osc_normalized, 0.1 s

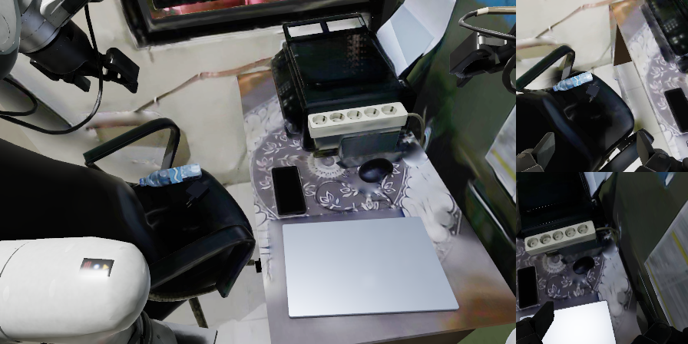R 351 -236 407, 50 1 -87, -1 -100 -2, 89. L 345 368 387, 47 2 -88, 0 -100 -2, 89. Camera -101 -4 712, 64 18 -75, 17 -98 -9

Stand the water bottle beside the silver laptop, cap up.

[0.000, 0.000, 0.000, 0.000, 0.000, 0.000, -1.00, 0.049, 0.032, -0.063, 0.011, 0.026, -0.076, -1.00]
